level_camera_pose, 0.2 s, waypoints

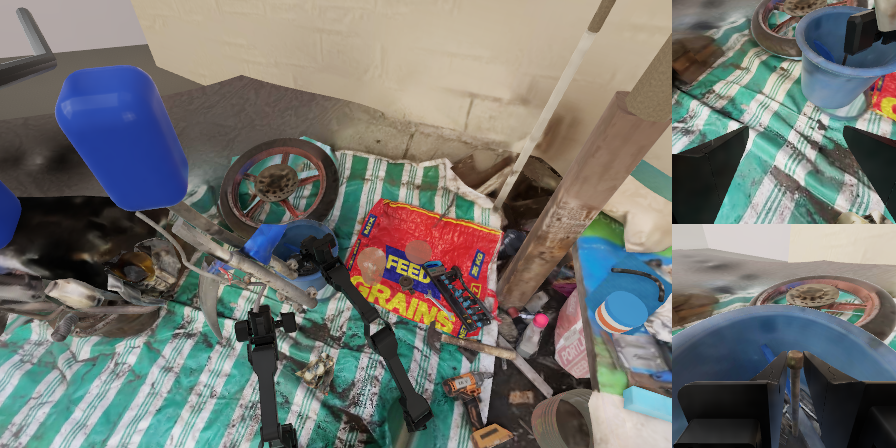R -122 1288 841, -53 36 77, 81 -8 58, 11. L -227 1246 526, -14 65 74, 98 0 19, 86. Camera 1518, 0 81 59, 100 0 0
R470822460447536577581492558011 L443811381486565574598500519086

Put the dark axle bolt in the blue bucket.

R470823461448536577580490559000
